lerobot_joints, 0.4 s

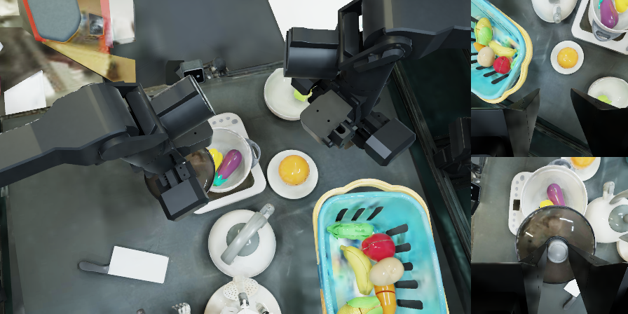R joints 2 109 100 -68 0 1, -90 -61 152, -4 22 -98, 98 21 1, 23. L joints -7 92 89 -89 -10 -43, -61 196 191, 18 -4 -98, -91 -40 -15, 39. Camera 119 -29 781, -30 9 -95, 27 96 1
{"right_j1.pos": 2.5, "right_j2.pos": 108.9, "right_j3.pos": 100.0, "right_j4.pos": -68.3, "right_j5.pos": 0.4, "right_j6.pos": 0.5, "right_grip.pos": 27, "left_j1.pos": -7.1, "left_j2.pos": 91.6, "left_j3.pos": 89.3, "left_j4.pos": -88.8, "left_j5.pos": -10.4, "left_j6.pos": -42.6, "left_grip.pos": 45}

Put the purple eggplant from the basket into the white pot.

{"right_j1.pos": 2.4, "right_j2.pos": 108.9, "right_j3.pos": 100.1, "right_j4.pos": -68.3, "right_j5.pos": 0.3, "right_j6.pos": 0.5, "right_grip.pos": 19, "left_j1.pos": -7.3, "left_j2.pos": 89.9, "left_j3.pos": 88.1, "left_j4.pos": -89.3, "left_j5.pos": -10.5, "left_j6.pos": -42.3, "left_grip.pos": 45}
